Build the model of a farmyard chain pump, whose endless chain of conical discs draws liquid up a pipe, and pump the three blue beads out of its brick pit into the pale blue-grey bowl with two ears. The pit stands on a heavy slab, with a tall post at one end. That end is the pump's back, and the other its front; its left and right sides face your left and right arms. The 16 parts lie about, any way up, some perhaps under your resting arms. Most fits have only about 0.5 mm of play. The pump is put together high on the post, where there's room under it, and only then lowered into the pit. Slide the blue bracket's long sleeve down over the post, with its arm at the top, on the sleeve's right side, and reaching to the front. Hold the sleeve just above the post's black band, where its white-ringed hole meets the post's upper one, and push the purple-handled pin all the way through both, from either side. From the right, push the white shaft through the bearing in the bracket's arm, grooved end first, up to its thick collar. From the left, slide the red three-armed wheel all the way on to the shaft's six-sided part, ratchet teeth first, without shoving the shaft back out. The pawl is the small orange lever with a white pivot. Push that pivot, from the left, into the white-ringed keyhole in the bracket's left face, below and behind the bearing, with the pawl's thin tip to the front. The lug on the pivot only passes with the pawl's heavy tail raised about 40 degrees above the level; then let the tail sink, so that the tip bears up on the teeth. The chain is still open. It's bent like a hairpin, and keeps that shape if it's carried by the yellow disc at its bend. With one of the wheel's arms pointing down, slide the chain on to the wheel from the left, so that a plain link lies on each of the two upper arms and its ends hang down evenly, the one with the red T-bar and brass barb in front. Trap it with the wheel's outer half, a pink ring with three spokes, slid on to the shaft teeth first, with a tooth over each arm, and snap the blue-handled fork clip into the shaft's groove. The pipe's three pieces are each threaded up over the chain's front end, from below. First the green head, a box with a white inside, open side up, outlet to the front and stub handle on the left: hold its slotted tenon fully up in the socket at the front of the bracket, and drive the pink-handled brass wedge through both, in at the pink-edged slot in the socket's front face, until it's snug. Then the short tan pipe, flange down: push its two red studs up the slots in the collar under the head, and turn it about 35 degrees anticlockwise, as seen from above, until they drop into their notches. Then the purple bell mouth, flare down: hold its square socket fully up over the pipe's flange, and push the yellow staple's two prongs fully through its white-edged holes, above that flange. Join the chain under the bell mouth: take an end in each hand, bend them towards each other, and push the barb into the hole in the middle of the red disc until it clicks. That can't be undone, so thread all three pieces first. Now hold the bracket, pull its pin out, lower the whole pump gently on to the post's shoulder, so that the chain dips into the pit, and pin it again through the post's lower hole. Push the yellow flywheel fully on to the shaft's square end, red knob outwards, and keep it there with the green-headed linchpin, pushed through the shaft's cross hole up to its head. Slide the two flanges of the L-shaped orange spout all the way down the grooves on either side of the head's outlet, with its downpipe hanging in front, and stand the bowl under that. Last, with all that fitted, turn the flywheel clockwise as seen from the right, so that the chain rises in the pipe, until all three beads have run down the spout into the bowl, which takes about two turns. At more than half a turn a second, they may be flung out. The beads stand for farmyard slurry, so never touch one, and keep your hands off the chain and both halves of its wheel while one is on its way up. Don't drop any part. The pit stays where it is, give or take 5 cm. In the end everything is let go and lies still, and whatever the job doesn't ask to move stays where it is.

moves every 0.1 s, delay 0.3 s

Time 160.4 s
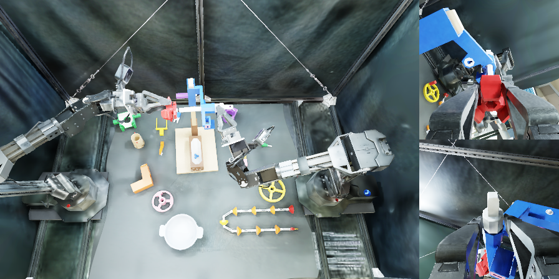C565 R506664356466457584492590543024 L473663352600498507501407464024

L506500501
L507500500
L508500500
L507500501
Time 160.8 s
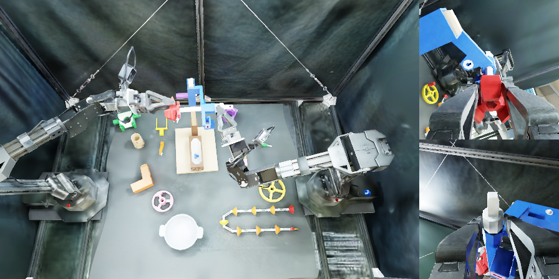C565 R506664356466457584493590543024 L476662352600498507501407464024

L507500500
L507500501
L507500500
L507500500
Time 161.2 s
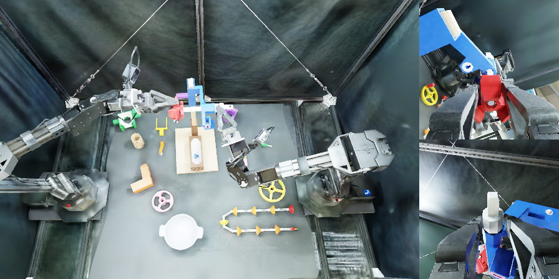C565 R506664356466457584493590543024 L478662352600498507501407464024

L507501501
L506500500
L506501500
L507501501
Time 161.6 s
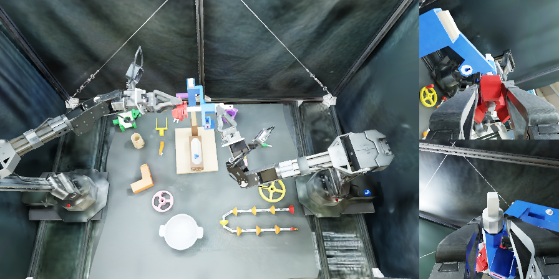C565 R506664356466457584493590543024 L481662353600498507501407464024

L507500500
L507500500
L508501501
L507501501
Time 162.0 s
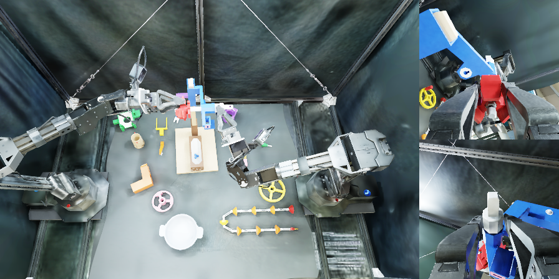C565 R506664356466457584493590543024 L483662353600498507501407464024

L507500500
L507500500
L506501501
L506501501
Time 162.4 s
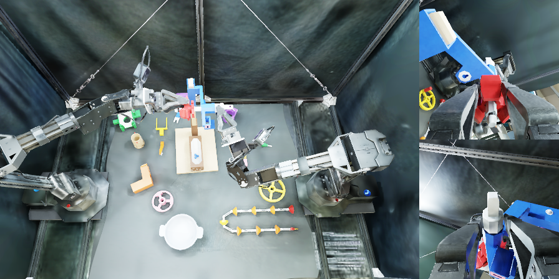C565 R506664356466457584493590543024 L486662353600498507501407464024

L507501500
L506501500
L505501500
L504500500
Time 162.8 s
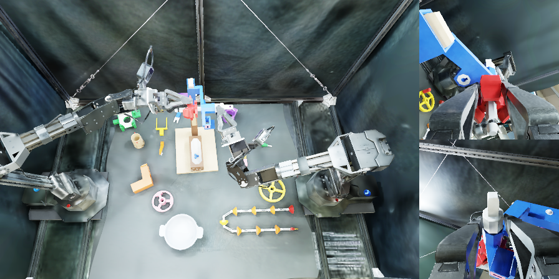C565 R506664356466457584493590543024 L488662353600498507501407464024

L503501500
L503501500
hold
L500500500
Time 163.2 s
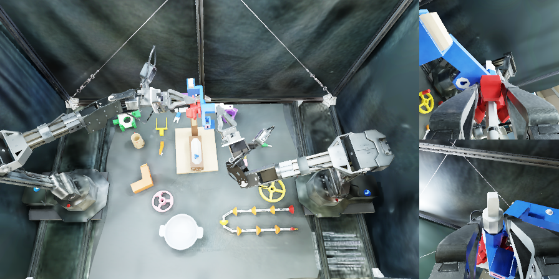C565 R506664356466457584493590543024 L490662353600498507501407464024

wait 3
L500499500500500500514
L500500500500500500510
L500500500500500500506
L499499499
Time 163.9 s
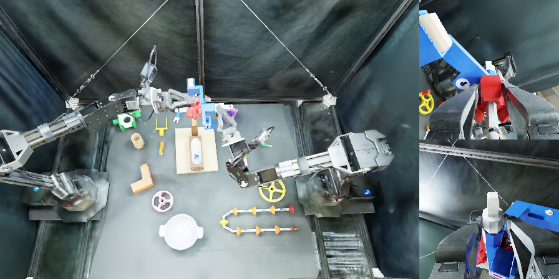C565 R506664356466457584493590543024 L491662354600498507501407464025

L491499499
L483499499
L484499498
L483500501
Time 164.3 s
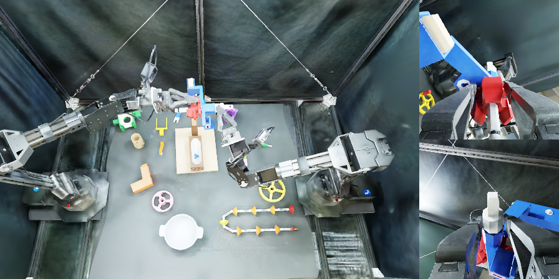C565 R506664356466457584493590543024 L491663354600498507501407464034

L484501500
L483501500
L485501501
L486501500
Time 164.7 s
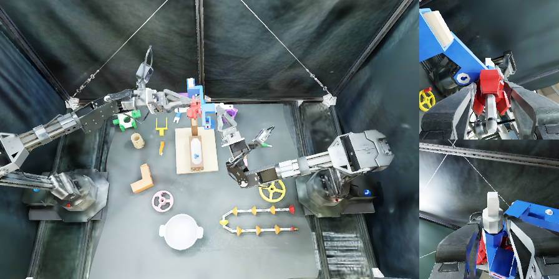C565 R506664356466457584493590543024 L487662353600498506501407464034

L487502501
L487501501
L488501500
L491502501
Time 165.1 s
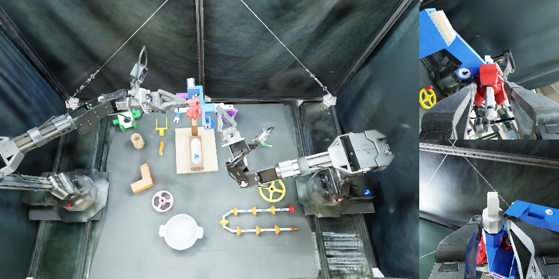C565 R506664356466457584493590543024 L483662353600498506500407463034

L494502501
L495502501
L496503501
L496502500
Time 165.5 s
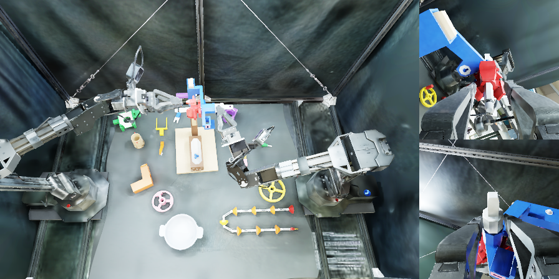C565 R506664356466457584493590543024 L481662352600498506500407463034

L496502501
L497501501
L498501501
hold
hold
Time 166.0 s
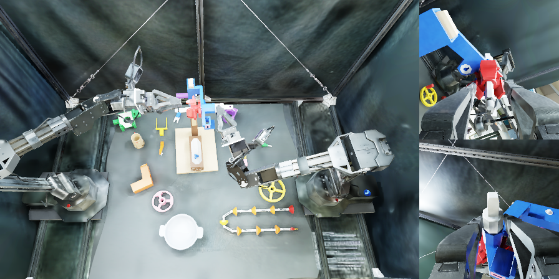C565 R506664356466457584493590543024 L480662352600498506500407464034

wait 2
L486503504507501499500
L472504508514502498500
L473503508513501499500
L471504506514501499500
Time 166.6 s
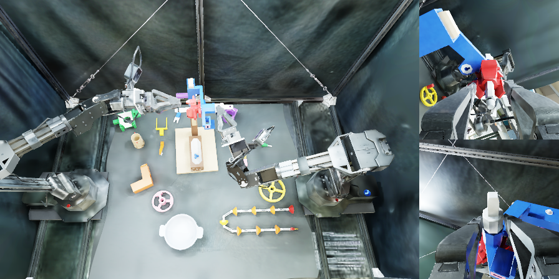C565 R506664356466457584493590543024 L479663352600498506500407463034

L467506502517503498500
L473505502514503498500
L474507501514503499500
L473509495517504499500
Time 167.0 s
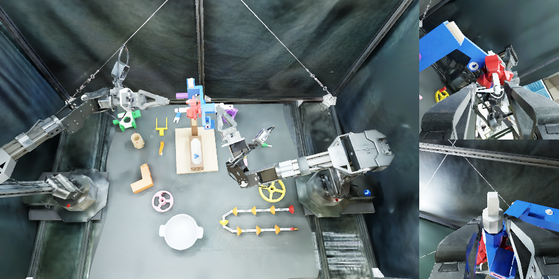C565 R506664356466457584493590543024 L470664355600496505499413450034

L474511493520505501500
L478513494521506502500
L486516493520508505500
L491516493519509506500
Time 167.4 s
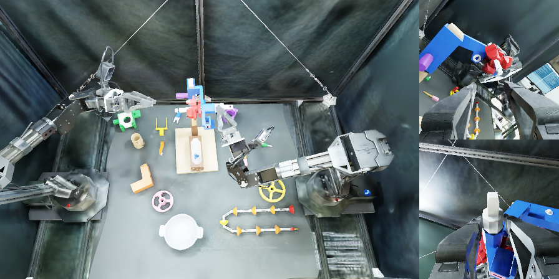C565 R506664356466457584493590543024 L460666355600494500496426433034

L495518494518510507500
L498518496517511508500
L499518498517511508500
L500519499517512509500
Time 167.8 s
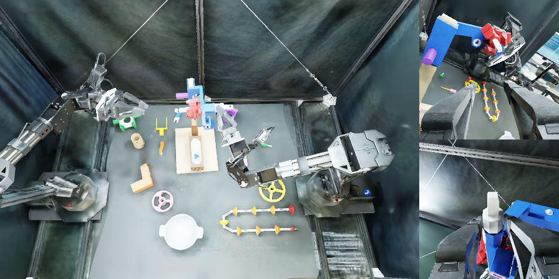C565 R506664356466457584493590543024 L453672352600501491493445417034

L499519501516512509500
L499520501516512509500
L498520501515513508500
L498521501515514508500
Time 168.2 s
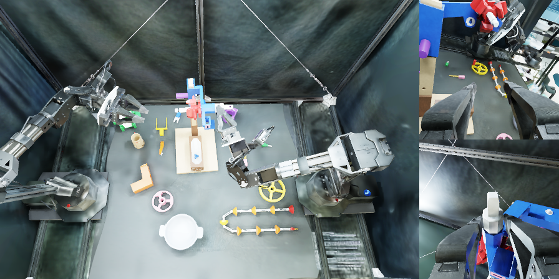C565 R506664356466457584493590543024 L451679351596517478485465408034

L497520502515515508500
L496521501515515508500
L495520502515515508500
L494520503514516509500
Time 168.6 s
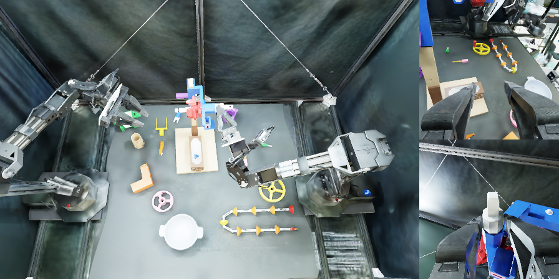C565 R506664356466457584493590543024 L449687352589532469474481405034

L492520504513517509500
L491520504513517508500
L489520506512517508500
L489520507511517508500
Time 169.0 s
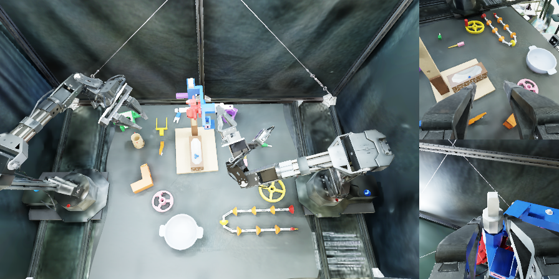C565 R506664356466457584493590543024 L445694353578548461458495409034

L487519508511518508500
L487518508511519509500
L487518510510519509500
L487518511510520509500
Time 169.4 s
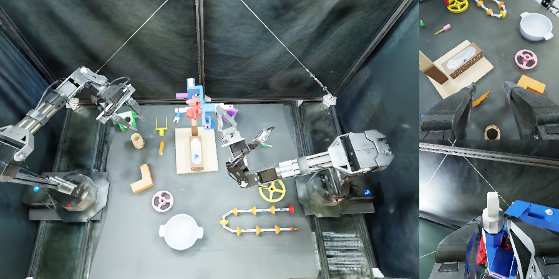C565 R506664356466457584493590543024 L440700356564562455441503419034

L490519514509520508500
L493520516508520508500
L499525518507521507500
L505528519506522506500
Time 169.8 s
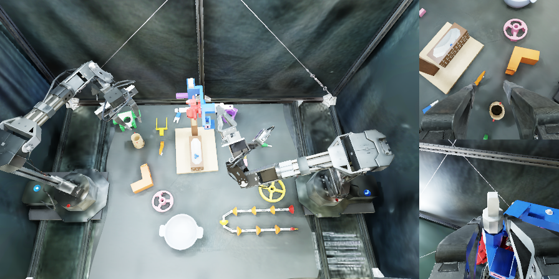C565 R506664356466457584493590543024 L435706361546574451424505435034

L513531519505521505500
L517532517504519504500
L517527513503515503500
L519527511503514502500
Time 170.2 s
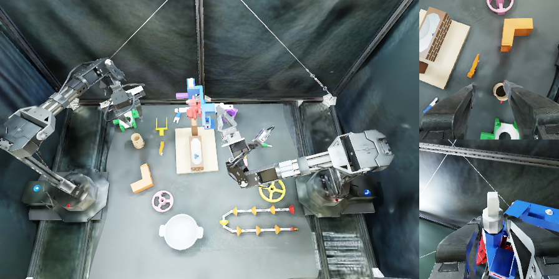C565 R506664356466457584493590543024 L434715368527582449410503456034

L522530511503515501500
L524532510503516501500
L524534507502516501500
L522533505502515501500
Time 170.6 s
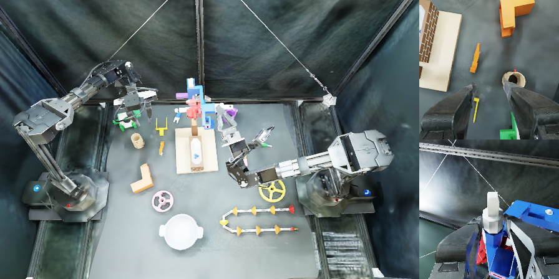C565 R506664356466457584493590543024 L438723373516584448404500472034

L520529504502513501500
L516524503502510501500
L512519499501507500500
L508515496501505499500
